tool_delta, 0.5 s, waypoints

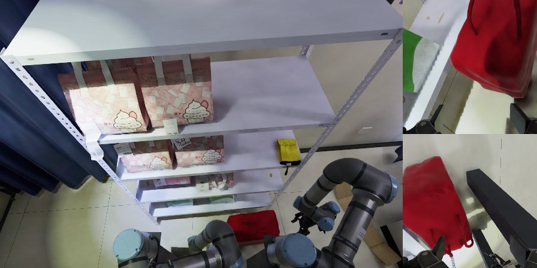R 535 1577 289, -56 80 -22, -11 -34 -94, 88. L 84 1700 251, 26 75 60, 44 47 -77, 88. Camera 2126, -3 83 55, 100 4 0

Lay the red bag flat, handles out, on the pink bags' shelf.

R527485530501499503500 L495512512500504500500
